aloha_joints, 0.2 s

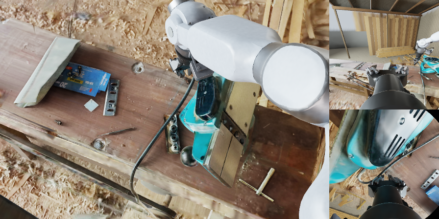R joints -141 -82 65 53 -33 46 -17, 674 -138 25, 19 -2 -98, -30 95 -8, 18. L joints 100 -62 -73 -136 -41 33 21, 420 330 258, 93 -26 -25, -26 -96 0, 90. Camera 121 -26 941, 44 -4 -90, -10 -100 0
[1.743, -1.078, -1.277, -2.366, -0.723, 0.583, 0.362, 1.00, -2.462, -1.439, 1.137, 0.925, -0.570, 0.801, -0.296, 0.20]

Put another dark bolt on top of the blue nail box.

[1.743, -1.078, -1.277, -2.366, -0.723, 0.583, 0.362, 1.00, -2.467, -1.439, 1.135, 0.924, -0.573, 0.794, -0.298, 0.20]
